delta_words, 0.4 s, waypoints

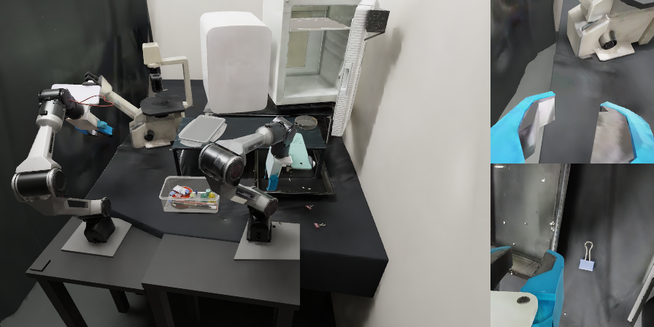R 97 716 882, 0 95 31, 16 30 -94, 37. L -531 583 1002, 0 69 72, 100 -3 3, 40. Camera 786, 1 58 81, 100 -1 0

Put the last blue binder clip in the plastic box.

R right 20 down 26 near 52 tipnear 5 cw 2 tipright 7 open 1 L right 0 open 1
